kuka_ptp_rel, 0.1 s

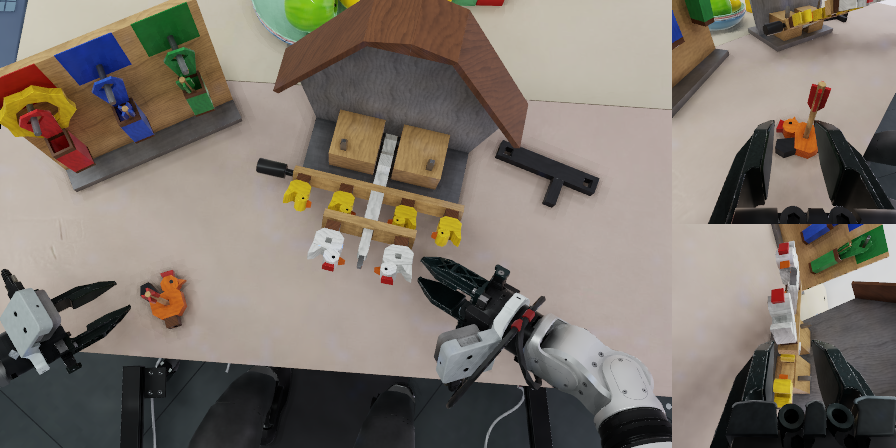R joints -27 -97 46 -6 6 -47 -2, 260 -141 132, 50 79 -35, 55 2 84, 28. L joints -50 106 -111 -6 -83 -55 -41, 213 213 86, 59 -73 -34, -76 -64 5, 30. Camera 141 -49 820, 24 2 -97, 7 -100 0

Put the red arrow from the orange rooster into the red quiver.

R: PTP_REL {A1 0.05, A2 -0.04, A3 0.01, A4 -0.08, A5 -0.08, A6 0.04, A7 -0.10}
R: GRIP(28.4)
L: PTP_REL {A1 -0.19, A2 0.37, A3 0.09, A4 -0.91, A5 2.18, A6 0.58, A7 1.42}
L: GRIP(31.5)
